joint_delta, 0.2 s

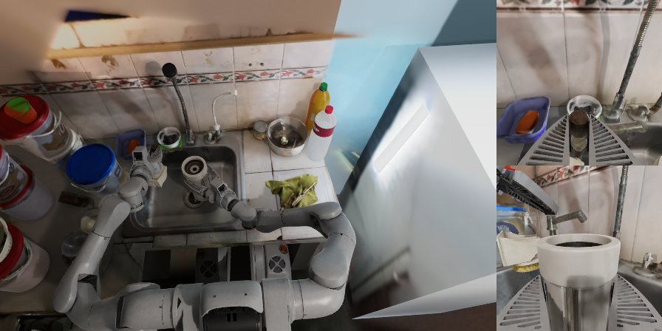R joints -26 -29 -111 -92 62 24 -33, 591 171 59, 73 66 -17, 67 -74 0, 108. L joints 82 59 -1 -123 -81 42 37, 659 331 178, 89 -1 -46, -1 -100 -1, 27. Camera -94 -47 1230, 52 -1 -85, -6 -100 -2

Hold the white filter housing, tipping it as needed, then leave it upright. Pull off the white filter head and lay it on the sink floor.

R500500500500500500500477 L511494510508518485488490
